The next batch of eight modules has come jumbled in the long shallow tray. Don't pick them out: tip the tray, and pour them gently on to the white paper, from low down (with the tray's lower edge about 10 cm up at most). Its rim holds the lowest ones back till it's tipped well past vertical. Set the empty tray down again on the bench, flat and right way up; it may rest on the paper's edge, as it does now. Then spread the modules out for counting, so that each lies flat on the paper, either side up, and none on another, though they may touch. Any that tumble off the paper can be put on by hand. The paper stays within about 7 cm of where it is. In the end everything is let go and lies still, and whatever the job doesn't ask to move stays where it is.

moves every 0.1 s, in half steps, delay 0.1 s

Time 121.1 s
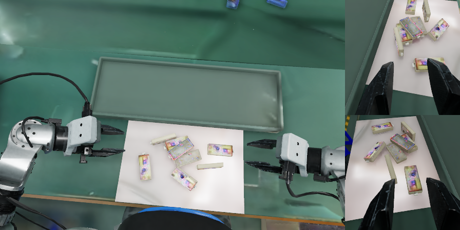C573 R542638272415549520523501597037e585617217 L477637278586551505506499400019e424618232

R500500500500500500507 L528534478503514534481
L538550471501514534500
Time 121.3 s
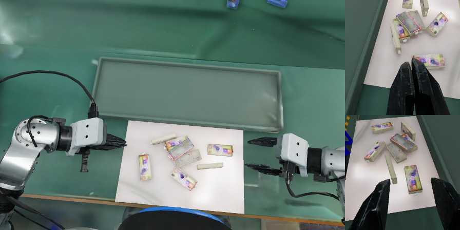C573 R542638272415549520523501597043e585617217 L479639277580560502501501400000e423616234

L540564469499514534500
L540570471499514534500
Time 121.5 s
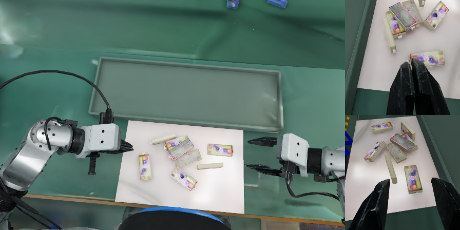C573 R542638272415549520523501597044e585617217 L483643274573568499496502400000e424614238

Re504486500 L530562476497514536500
Re504484500 L520552476495514538500
